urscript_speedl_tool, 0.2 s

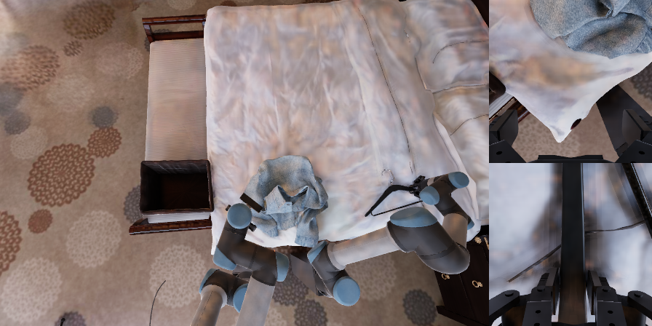R 975 1242 219, 2 100 2, -19 2 -98, 23. L -14 960 42, 0 100 1, 79 1 -61, 85. Camera 1286, 0 96 29, 100 0 0

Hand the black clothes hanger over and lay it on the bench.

speedl(in_tool([-0.006, 0.002, -0.141, 0.00, 0.00, 0.00]), a=5) # right
rq_move(255) # right
speedl(in_tool([0.111, -0.004, -0.098, -0.01, -0.10, 0.10]), a=5) # left
rq_move(35) # left
